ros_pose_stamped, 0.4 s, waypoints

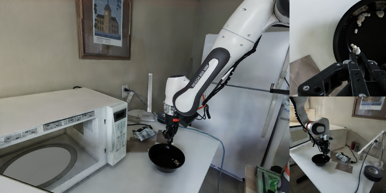R 465 -40 103, 1 -7 -100, 4 100 -7, 10. Camera 197 563 522, 58 -77 -27, -79 -61 6
pose: {position: {x: 0.4650, y: -0.0398, z: 0.1027}, orientation: {x: 0.019, y: 0.999, z: -0.033, w: 0.004}}
gripper: {position: 0.0104}

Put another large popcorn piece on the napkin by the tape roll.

pose: {position: {x: 0.5084, y: -0.0821, z: 0.0905}, orientation: {x: -0.021, y: 0.999, z: -0.026, w: -0.002}}
gripper: {position: 0.0102}
